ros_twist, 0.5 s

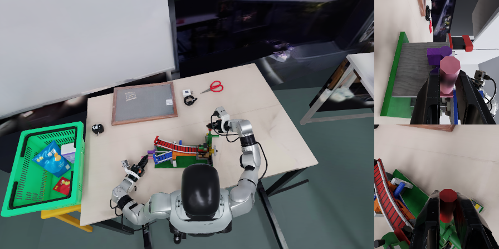R 397 -61 151, 37 68 -63, 56 -71 -44, 15. L 266 255 73, 87 -49 0, -1 -1 100, 14. Camera -153 31 1095, 51 2 -86, -1 -100 -2

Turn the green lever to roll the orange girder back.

right_twist: {linear: {x: 0.000, y: 0.000, z: 0.000}, angular: {x: 0.00, y: 0.00, z: 0.00}}
right_gripper: {position: 0.013}
left_twist: {linear: {x: 0.000, y: -0.001, z: 0.001}, angular: {x: 0.01, y: 0.00, z: -0.01}}
left_gripper: {position: 0.000}
